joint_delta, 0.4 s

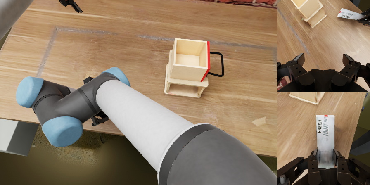R joints -134 -62 103 -115 -121 118, 366 143 69, 21 -52 -82, -92 -39 0, 34. L joints -185 -71 78 -96 -116 125, 623 220 307, -5 -44 -90, -77 59 -24, 85. Camera 143 -2 745, 41 7 -91, 15 -99 -1

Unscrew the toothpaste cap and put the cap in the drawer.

R412424518540637421466 L500500500500500500501
